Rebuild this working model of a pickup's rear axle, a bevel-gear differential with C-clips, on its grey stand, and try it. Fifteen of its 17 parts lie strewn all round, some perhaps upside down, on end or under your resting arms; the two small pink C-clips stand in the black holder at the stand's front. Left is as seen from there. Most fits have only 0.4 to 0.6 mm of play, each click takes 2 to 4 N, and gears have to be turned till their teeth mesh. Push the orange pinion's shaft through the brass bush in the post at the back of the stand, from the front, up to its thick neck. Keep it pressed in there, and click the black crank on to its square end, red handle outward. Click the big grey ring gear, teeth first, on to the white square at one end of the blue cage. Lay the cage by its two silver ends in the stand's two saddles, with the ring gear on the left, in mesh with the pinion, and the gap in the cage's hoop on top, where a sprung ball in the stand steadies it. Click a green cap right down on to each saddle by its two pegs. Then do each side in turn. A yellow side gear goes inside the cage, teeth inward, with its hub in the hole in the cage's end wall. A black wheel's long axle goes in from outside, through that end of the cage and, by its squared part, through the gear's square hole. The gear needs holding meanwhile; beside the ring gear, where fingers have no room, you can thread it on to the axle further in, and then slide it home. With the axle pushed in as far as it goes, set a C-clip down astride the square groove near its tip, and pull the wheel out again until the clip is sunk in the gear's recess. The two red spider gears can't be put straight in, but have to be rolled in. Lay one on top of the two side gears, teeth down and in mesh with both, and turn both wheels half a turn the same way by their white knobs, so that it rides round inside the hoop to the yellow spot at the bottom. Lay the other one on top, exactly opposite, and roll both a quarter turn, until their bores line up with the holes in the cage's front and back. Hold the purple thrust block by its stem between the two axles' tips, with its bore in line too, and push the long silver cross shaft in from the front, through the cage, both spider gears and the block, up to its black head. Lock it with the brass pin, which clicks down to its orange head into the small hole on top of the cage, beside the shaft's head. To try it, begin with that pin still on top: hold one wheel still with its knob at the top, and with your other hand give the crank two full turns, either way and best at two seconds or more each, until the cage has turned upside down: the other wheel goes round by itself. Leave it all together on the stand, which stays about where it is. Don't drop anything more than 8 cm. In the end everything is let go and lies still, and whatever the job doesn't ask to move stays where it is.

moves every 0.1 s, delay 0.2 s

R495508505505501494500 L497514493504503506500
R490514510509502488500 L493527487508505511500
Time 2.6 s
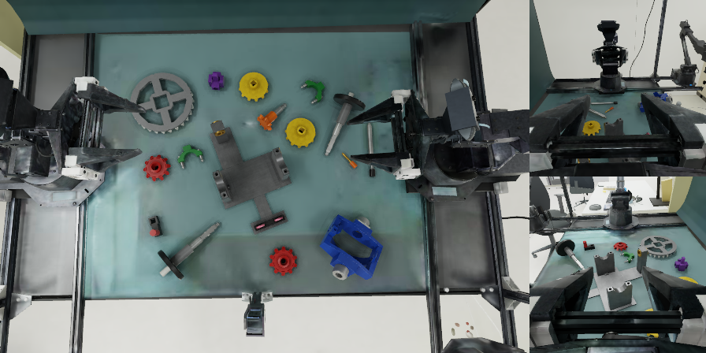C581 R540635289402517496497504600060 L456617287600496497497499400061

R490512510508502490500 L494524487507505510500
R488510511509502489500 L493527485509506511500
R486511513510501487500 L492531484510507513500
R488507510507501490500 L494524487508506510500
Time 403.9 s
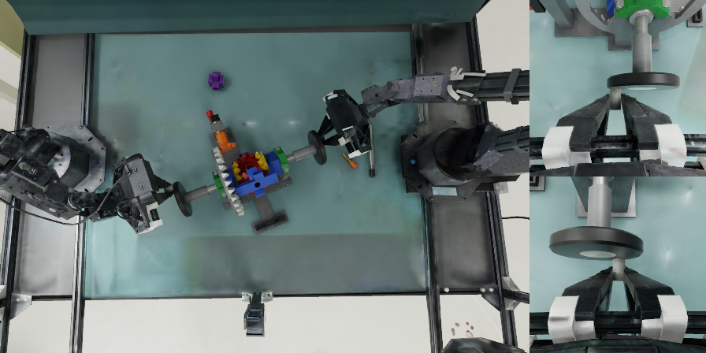C581 R536685302444580478462499592012 L450677272554581522538501407012

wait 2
R500502499 L500502500
R501503497 L499505500
R501503496 L499507500
R501503496 L498508501
R501502496 L499508501
R501501496 L499508500
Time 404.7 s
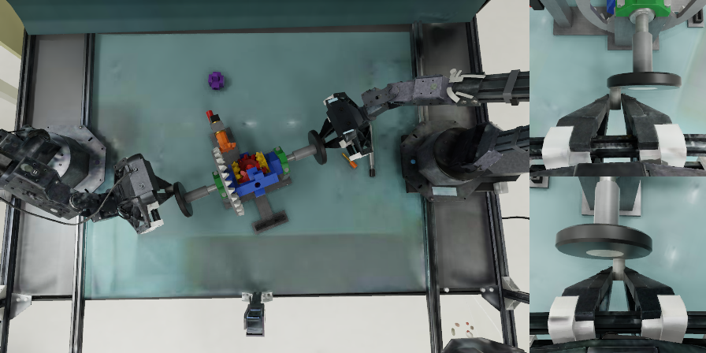C581 R537686300445580477461499592012 L450679272554581522539500408012

R500500496 L499508500
R500499497 L499508499
R500498497 L499508498
R500497496 L499507498
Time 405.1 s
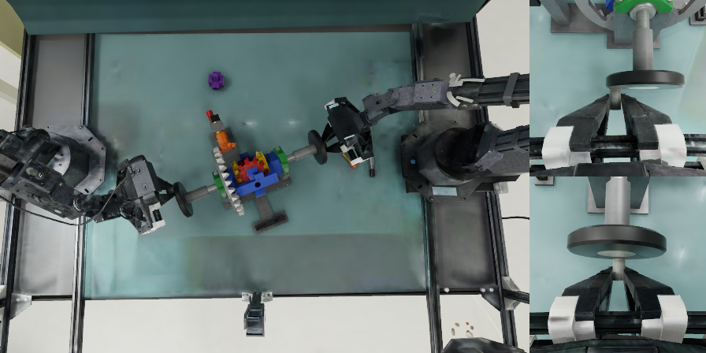C581 R538687298445580477461500592012 L451681272554581522539500408012

R500497498 L499505499
R499497501 L498503500
R498497503 L499502500
R498497503 L498502500
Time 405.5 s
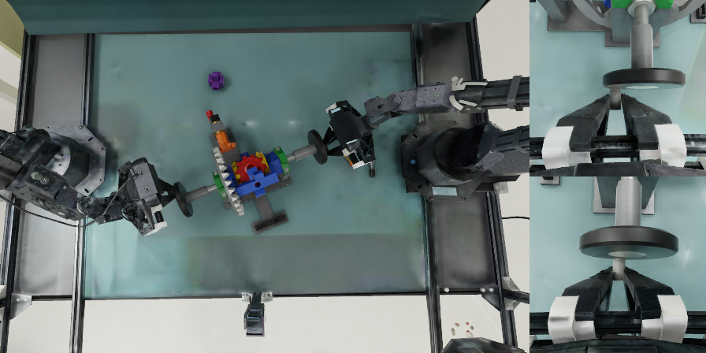C581 R539687296445580476460500592012 L451682271554581522539500408012

R498497503
R498498503 L498501500
R498498503 L498501500
R498498503
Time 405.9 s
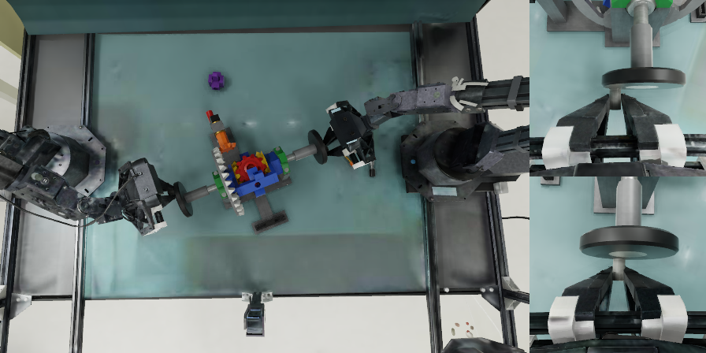C581 R539687296445580477460500592012 L451682271554581523538500408012

R498498502
R498499501
R498499501
R499499501
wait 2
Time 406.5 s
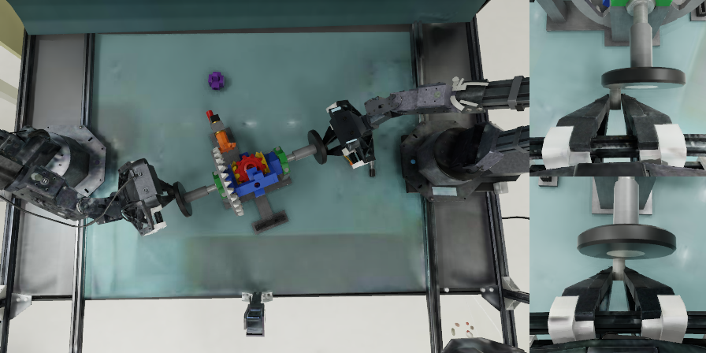C581 R538687296445580477461499592012 L451683271554581522538500408012

R498499504 L499497501
R497498506 L497496502
R497498506 L498496502
R497498507 L499494503
R496499507 L499493502
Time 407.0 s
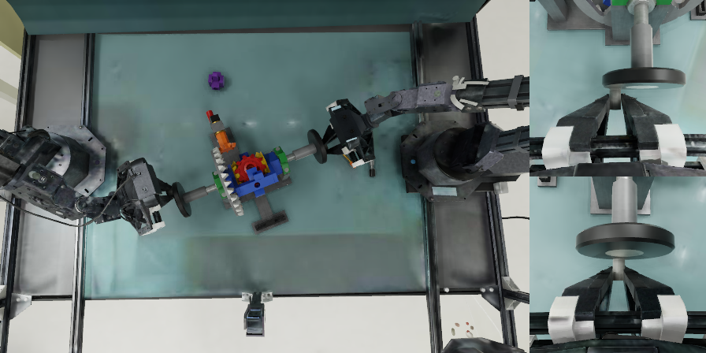C581 R538686297444580477461499592012 L450682271554581522537500407012

R496499507 L500493503
R500500500 L500500500500500500500
R500500500 L500500500
hold
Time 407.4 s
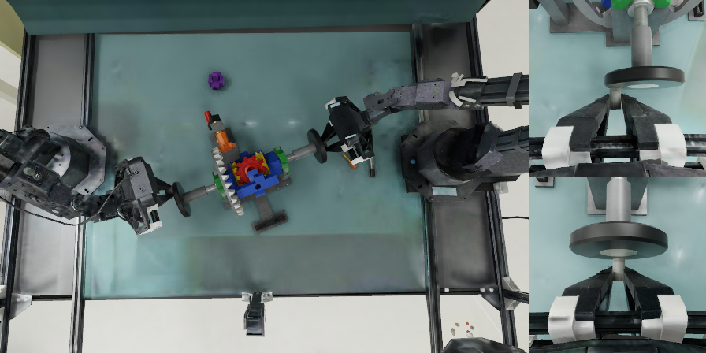C581 R538686299444580477461499592012 L450680272554581522536501407012

hold
hold
R499500500 L502498502
R497499503 L504496504
R497499504 L505495504
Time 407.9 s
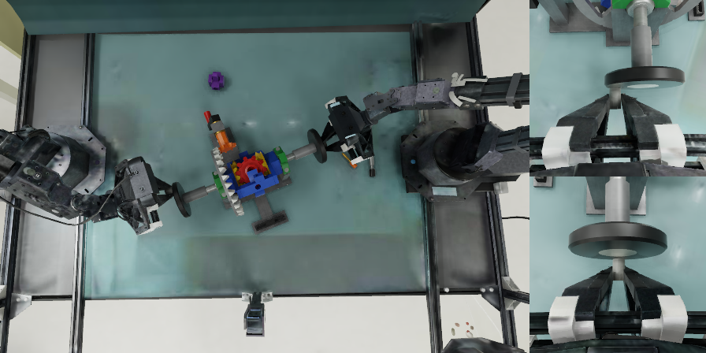C581 R538686299444580477461499592012 L450680272554581522536501407012

R496499505 L505492503
R495497508 L505490503
R495496510 L505488502
R495496510 L505488502
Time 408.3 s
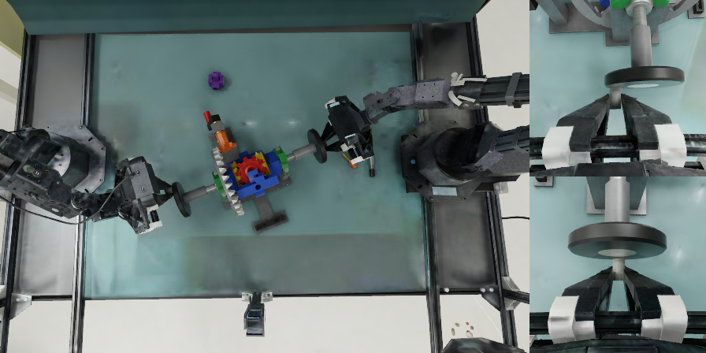C581 R538686299445580477461500592012 L449679272553582521535501406012

R494495510 L505488501
R494494511 L504488500
R495495510 L505490499
R495496508 L505492500
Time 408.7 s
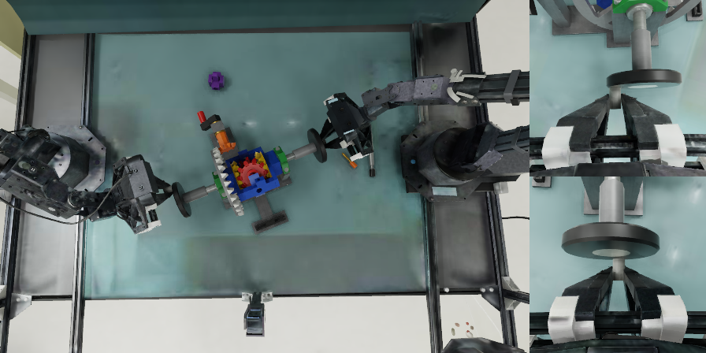C581 R537685301445580476460500592012 L449677272553582521536501407012

R496497507 L505494501
R496498506 L505494500
R496498506 L505494500
R496498506 L505494501
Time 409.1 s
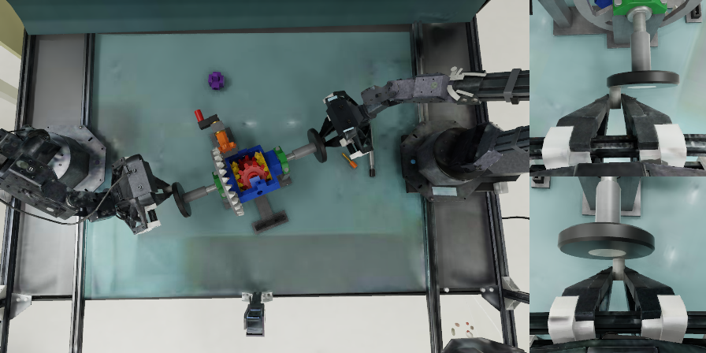C581 R537685301445580476460500592012 L449677272553582521536501407012

R496497505 L505495500
L504496500
R501502497 L503497500
R501502497 L502499500
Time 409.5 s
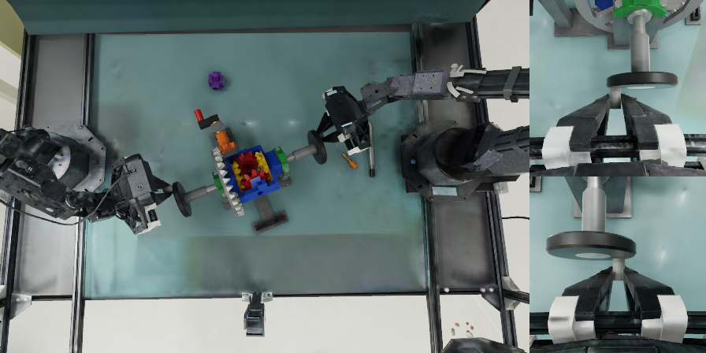C581 R535684304444580478462499593012 L450676272553582522537501407012

R500501497
R500501497
R501501498
R501501498
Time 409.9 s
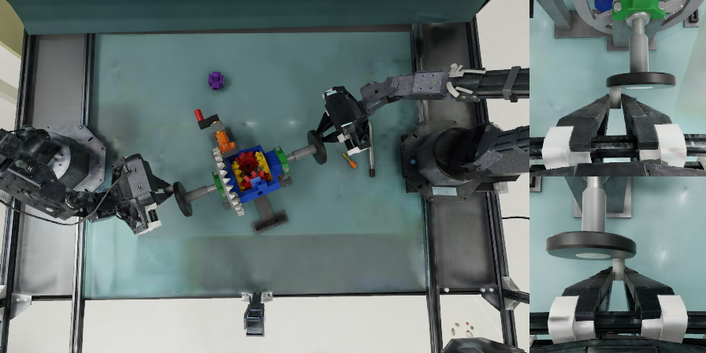C581 R536684303444580478462499593012 L450676272554582522537501407012

hold
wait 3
R500498501 L500498499
R499496503 L500496498
R498495504 L499497498
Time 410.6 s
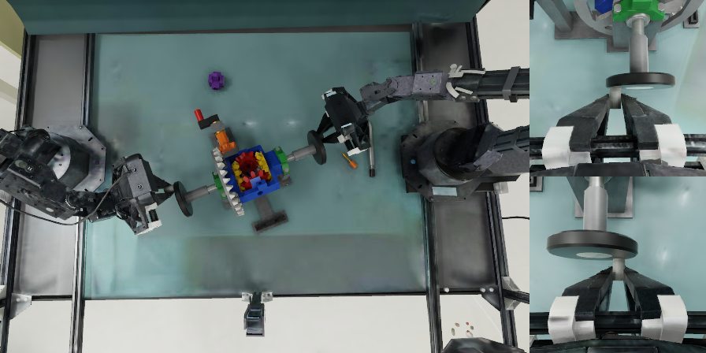C581 R536684303444580477462499592012 L451675272554581522537501407012

R498494505 L499496497
R498492506 L499495496
R497491507 L500494494
R497489508 L500493493
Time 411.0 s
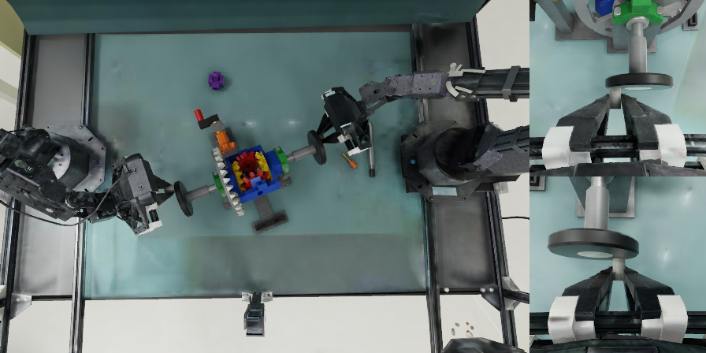C581 R536684303446581476460500592012 L451674271554581522538501407012

R497488507 L500493493
R498488507 L500494492
R498488506 L500495492
R498488505 L500495492
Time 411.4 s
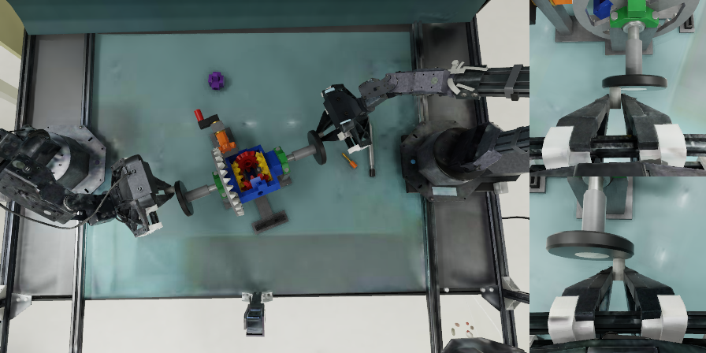C581 R535682304446580476461500592012 L452672270554581523538501407012

R499491504 L499497493
R498493504 L499499495
R499495504 L498500496
R498495504 L498500496
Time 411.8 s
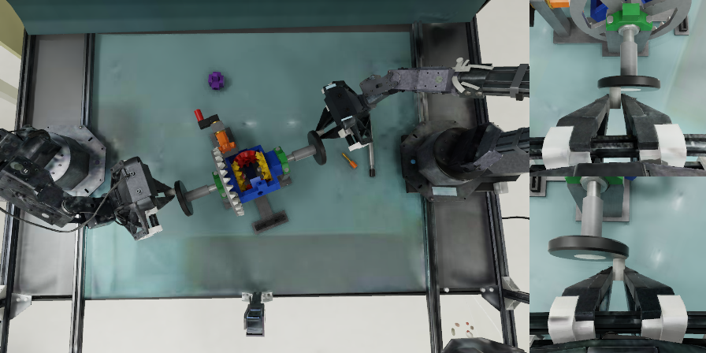C581 R535680304445580477461500592012 L452671269554581522538500408012

R499496503 L498500496
R498495504 L498500496
R499497503 L498501497
R500498502 L499501497
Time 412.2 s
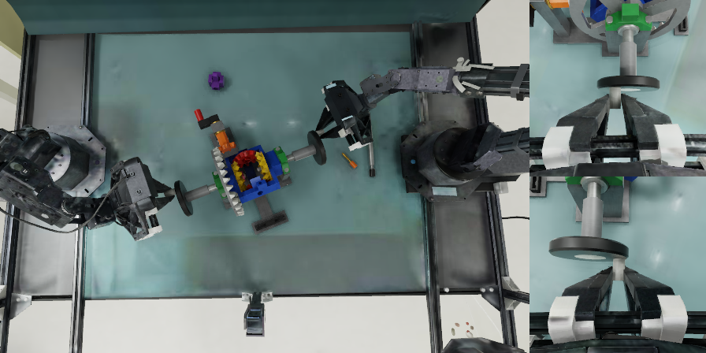C581 R535679305445580477461500592012 L452671269554581522538500407012

R500499503 L499501499
R500500502
hold
hold
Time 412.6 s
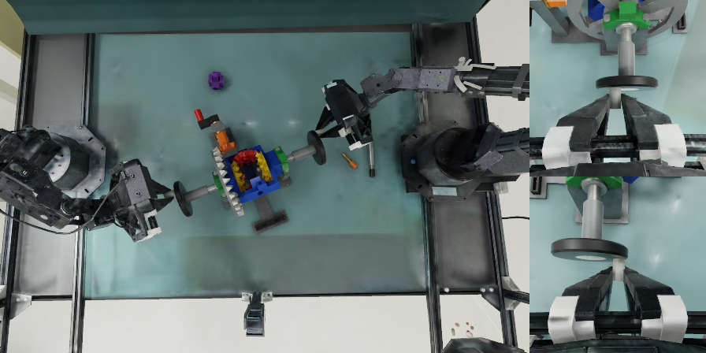C581 R535679305444580477461500592012 L452671268554581522537501407012

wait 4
R500499501 L497500498
R501498501 L495500496
R501498501 L495500496
R500497500 L497499497
R500496500 L499499498
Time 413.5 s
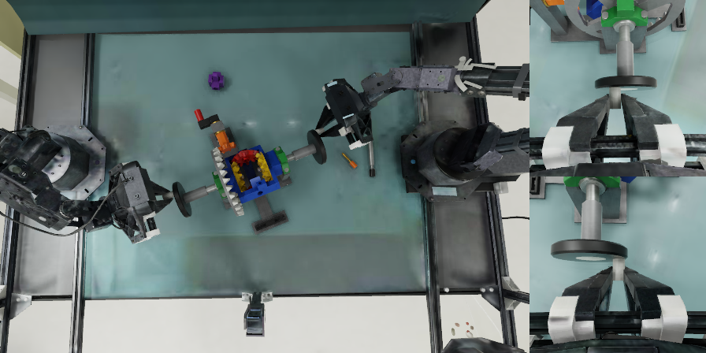C581 R535678305444580477461499592012 L451671267554581522536501407012

R500496500 L499499496
R500495500 L499498495
R500496500 L499499495
R499497500 L499499495
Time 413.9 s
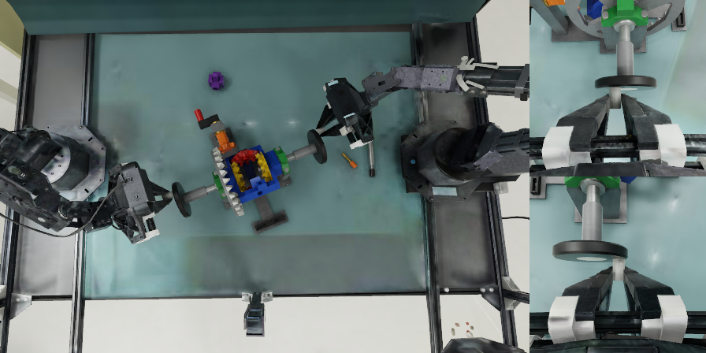C581 R535678305444580477461499592012 L451671267554581523537502407012

L499499495
L499500495
L500499495
L499499495
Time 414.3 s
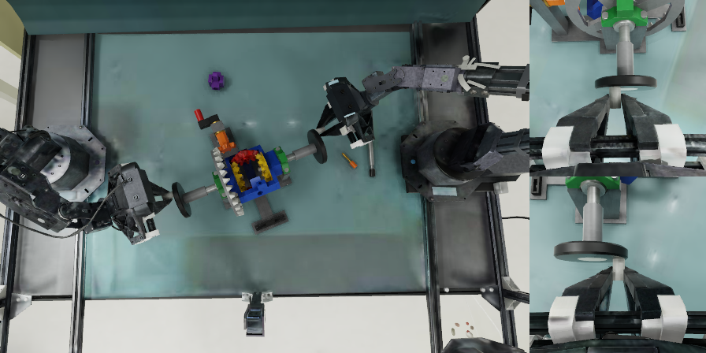C581 R535677305444580477461499592012 L451671267554581523537502407012

L499499496
L499499496
L499500496
L499499496
R500502499 L499501499
R501504500 L499502502
R501505500 L499503504
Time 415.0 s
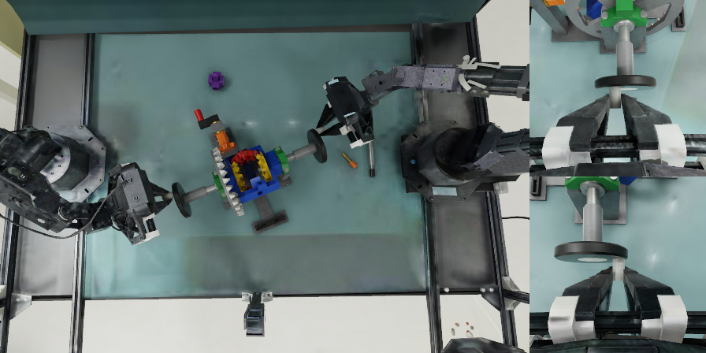C581 R535677305444580477461499592012 L451671267554581522537501407012

R501506500 L498503506
R502509499 L498504507
R502511498 L497505508
R503512497 L497506509
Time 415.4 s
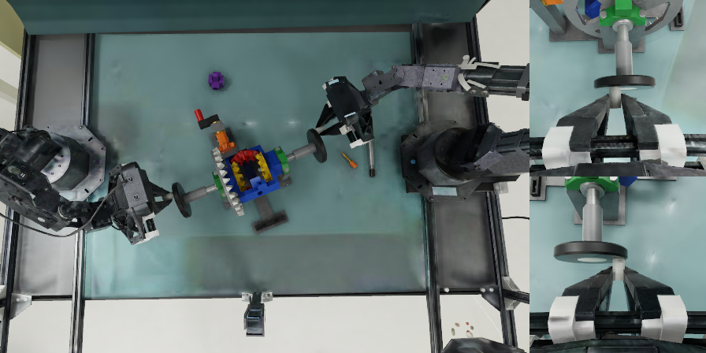C581 R535677306443579478461498592012 L451671267554581521536500407012

R503513497 L497507509
R504513496 L497508509
R505514495 L497508510
R505514493 L497509509
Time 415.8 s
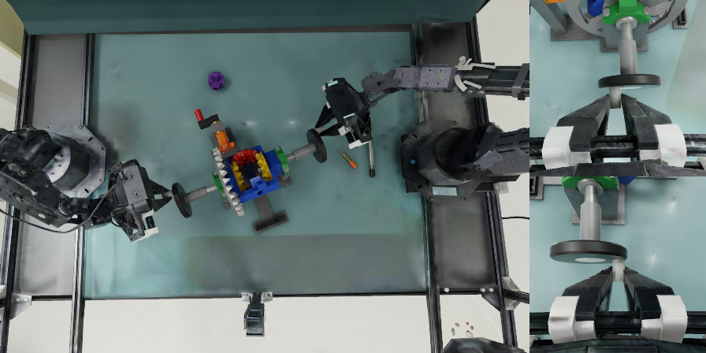C581 R534679306443579478462498592012 L450673269554581521535501406012

R505514492 L498509508
R505512493499499497500 L498507506
R506510493499498497500 L499505505
R505508493499498498500 L499503504
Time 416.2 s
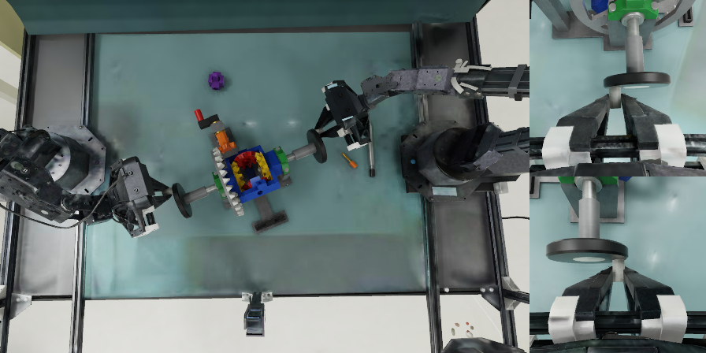C581 R534681305443579479463498593012 L450675270554581521536500407012

R505508493 L499503504
R505507494 L499503504
R505507494 L499503504
R504506495 L499503504
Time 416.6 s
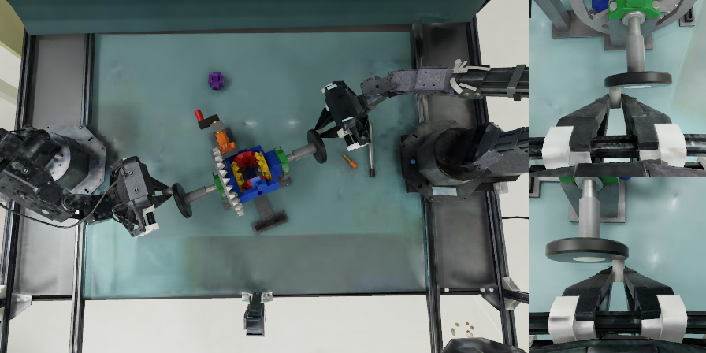C581 R535682305443579478462498593012 L450675270554581521536500407012

R503505497 L499501503
R502502498 L500501502
R502502499
hold
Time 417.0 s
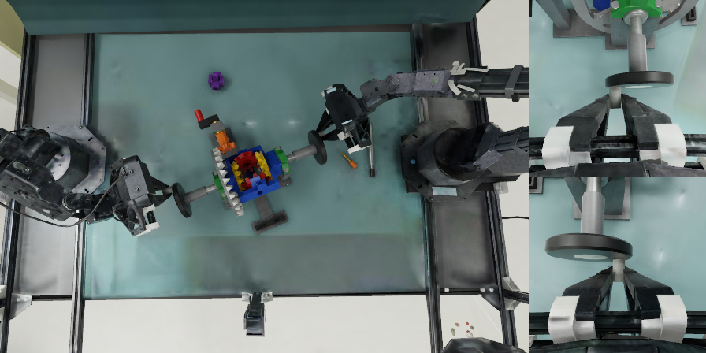C581 R535683304444580477461499592012 L450675271554581521536501407012

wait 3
R500500499
L500499500
R500499500500500500514 L500499500500500500515
R500499500500500500514 L500499499500500500515
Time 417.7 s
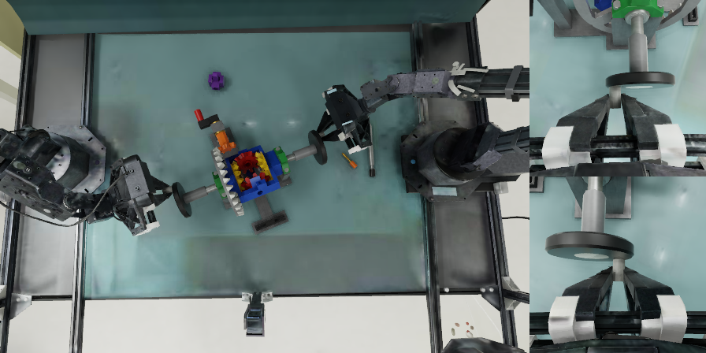C581 R536683304444580477461499592012 L450676271554581522537501407012

R500499500500500500509 L500499499500500500509
hold
L501499499
L501499499
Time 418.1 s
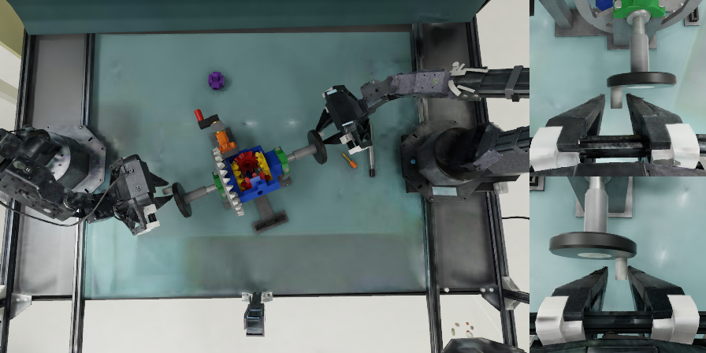C581 R536683304445580477461499592025 L449676271554581522537501407025

hold
hold
L501499499
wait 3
R509485504 L491484495
R519471508 L481469491
R518457510504500506500 L484460496500503501500
R512450509507501510500 L492461505501504504500
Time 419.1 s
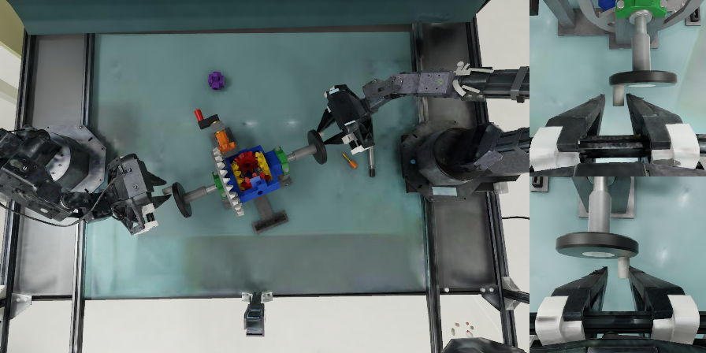C581 R539678303445580476460500592025 L447671271553581523538501407025

R503452500506502509500 L501472515502504509500
R497457494504502506500 L504483520504503512500
R492462492503502504500 L506490518503502512500
R488465486500503500500 L507493516502504513500
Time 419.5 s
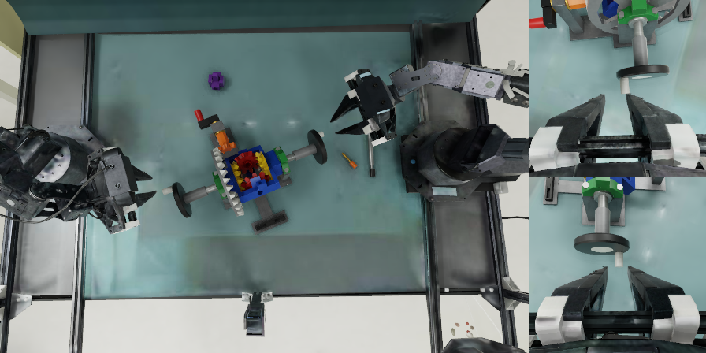C581 R541662304437575482464491593025 L445661274547585523530509405025

R485467482497506496500 L507495517502505515500
R486473483498505495500 L506497516501504513500
R485482481498507492500 L507498517499505513500
R483489480498510489500 L508498518498508516500
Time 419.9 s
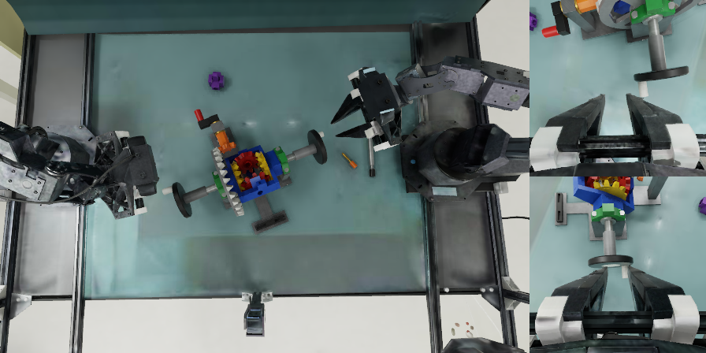C581 R538652298439577483470496595025 L447659281532592524521518404025

R481494477499512488500 L509498522495510517500
R481496475500513488500 L510499522493511516500
R480497476502516491500 L510499522490511514500
R480497477503518494500 L510499521488512512500
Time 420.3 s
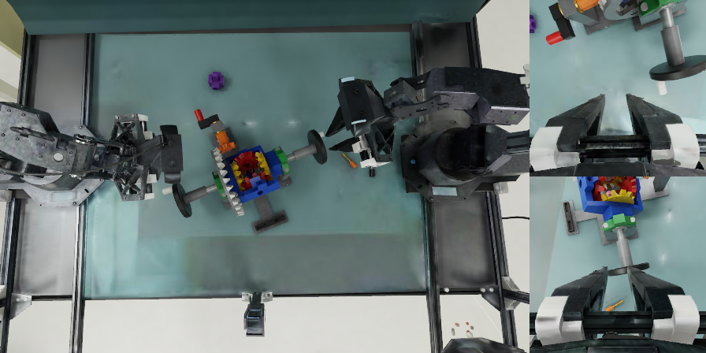C581 R534650289449586489487505599025 L449659288515597517502517402025

R480498478505518498500 L510498520486513509500
R480497479506518500500 L510497520485513507500
R480496479506518504500 L510497519484514504500
R480496479506518506500 L510497518484514502500
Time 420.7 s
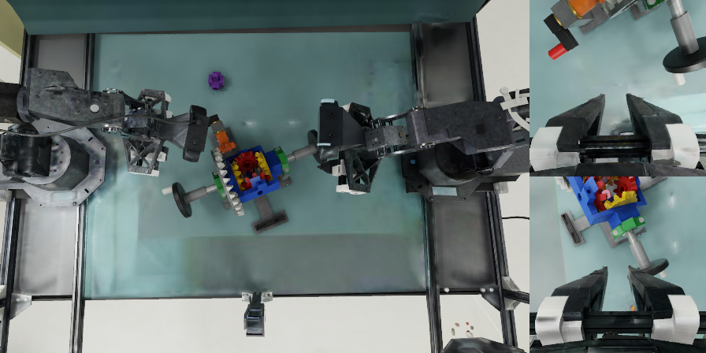C581 R529650281455589503513503599025 L452660296502600501481502402025

R480495480505517509500 L510497517484514499500
R481495480505516511500 L509497517483514497500
R481495482504515513500 L510496516483514494500
R482495481504514514500 L510496516483513493500
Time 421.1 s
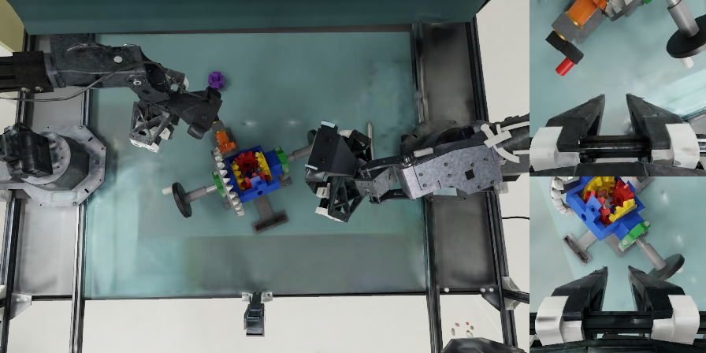C581 R523650273450584520540502592025 L455660304498598480459481411025

R482497482504514516506 L510496515484513491500
R483499482504513516506 L510495515485513489500
R482508481504512517500 L509496514485513487505
R482516480505511517500 L509496513485512486505
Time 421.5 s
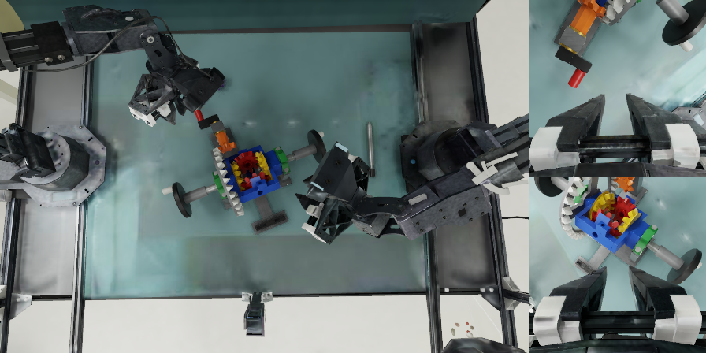C581 R519651267443576531556507583031 L457660309501593464444471423025

R484525482507508514500 L509497513486510487500
R487531485508505510500 L509498511487509487500
R490528489507503507500 L508498508490507489500
R492531492508502504500 L507499507491506489500
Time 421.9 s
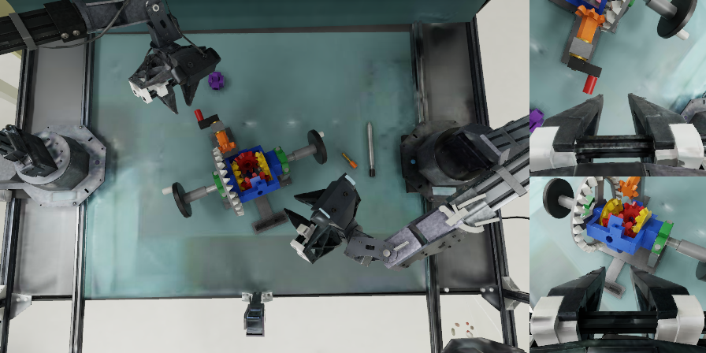C581 R515660261436564543565515575031 L460661314507586449428468438030

R492533493508501503500 L507500508490507489500
R493533494508501502500 L507500508490506489500
R494533495508500500500 L506502507490505489500
R495532496508499498500 L506503506491504490500
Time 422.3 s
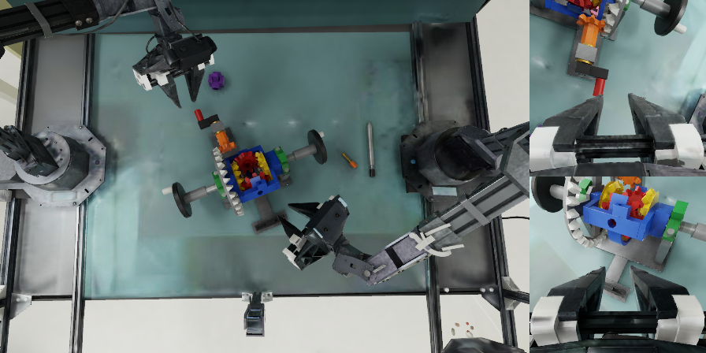C581 R513674259437559551568510573031 L461663318511578438419471450030

R495529497507499497500 L506503506492504490500
R495524498506499498500 L505502505493503492500
R496515498504499499500 L505499504495502493500
R496506498 L505502503494501495500
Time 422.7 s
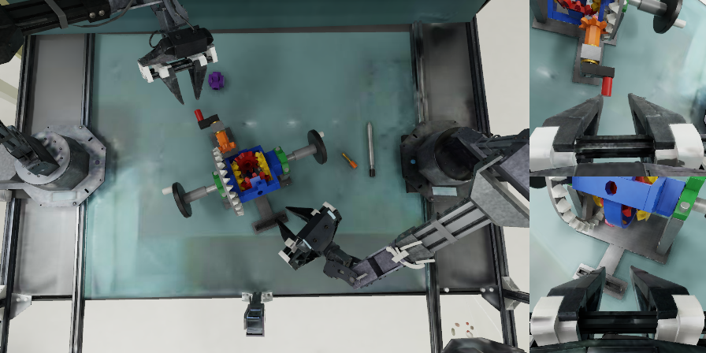C581 R513684259440558555568502573031 L462666320513572431414474456030

R495499498 L504504502494501496500
R495497498 L503505502494501496500
R496496497 L503502502495500496500
R496496498 L503502502496500497500
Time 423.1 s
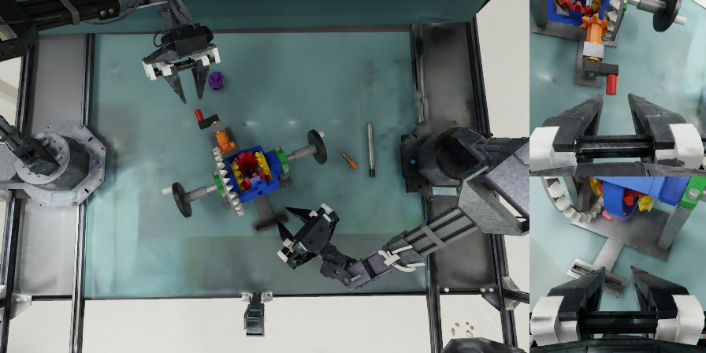C581 R513687259440558556569501573031 L463669321513567427412474460030

R496496498 L504502501496500497500
R497497499 L504501501496500496500
R499498500 L503500501496500496500
L503497501497500497500
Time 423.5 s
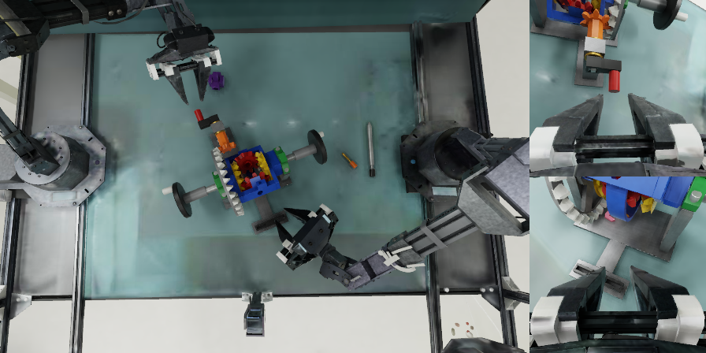C581 R512686258439557555568501573031 L463673322514563424411474463030

L503495500498500498500
L503494500
L503493499
L503493499
